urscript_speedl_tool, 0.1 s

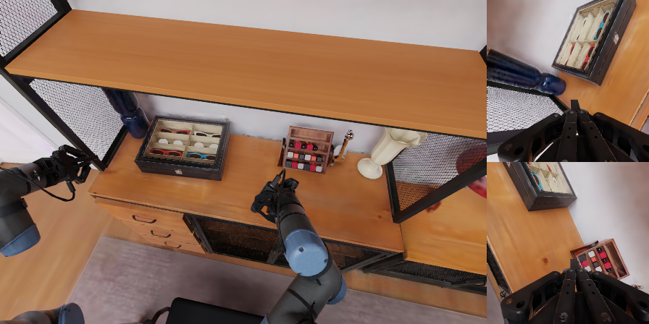R 106 657 327, -5 62 78, 52 -65 55, 0. L -499 653 428, 28 62 73, 33 65 -68, 0. Camera 855, 0 85 53, 100 0 0

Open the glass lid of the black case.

speedl(in_tool([0.035, -0.021, 0.045, -0.02, 0.06, -0.13]), a=5) # right
rq_move(254) # right
speedl(in_tool([0.001, 0.006, 0.035, 0.01, 0.08, 0.13]), a=5) # left
rq_move(255) # left
